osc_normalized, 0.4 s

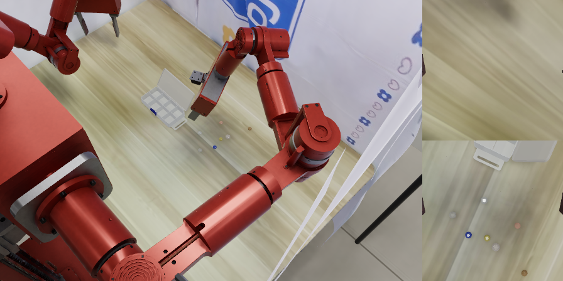R 409 -49 161, -8 36 -93, 91 41 8, 94. L 402 409 86, 3 -1 -100, 66 -75 2, 94. Camera -7 -528 1024, 35 37 -86, 73 -69 0

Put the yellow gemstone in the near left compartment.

[0.111, -0.239, -0.504, 0.016, 0.101, 0.096, -1.00, 0.000, 0.000, 0.000, 0.000, 0.000, 0.000, -1.00]
